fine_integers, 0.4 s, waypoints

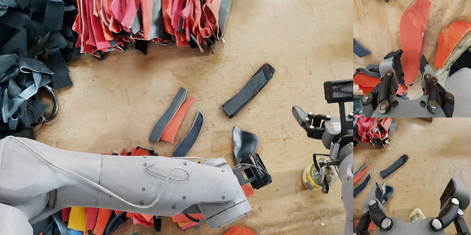R 462 -237 205, 81 14 -57, 16 -99 -2, 121. L 269 -31 69, 3 -6 -100, -88 -47 1, 32. Camera 191 50 1025, 27 1 -96, 4 -100 0
46213,-23662,20471,-27044,-1995,-14069,12060,26915,-3081,6873,26594,-15903,862,3197

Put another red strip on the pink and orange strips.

46213,-23662,20471,-27044,-1995,-14069,12060,26394,-3382,4058,26630,-15924,867,2980
